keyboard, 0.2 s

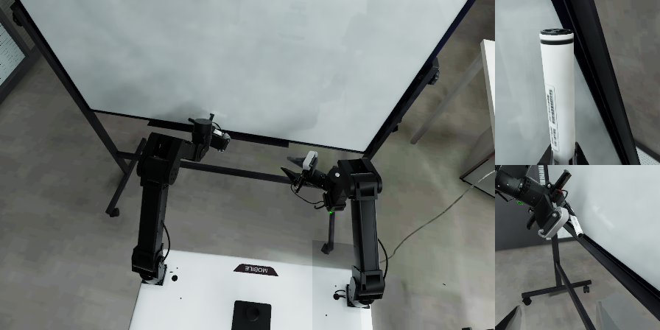R 165 972 581, -87 -2 49, 48 2 87, 45. L -150 977 749, -3 54 84, -45 74 -49, 14. Camera 980, 2 86 51, 100 -2 0

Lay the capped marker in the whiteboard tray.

R> f1 L> a15 f5 w8 k1 q2 x14
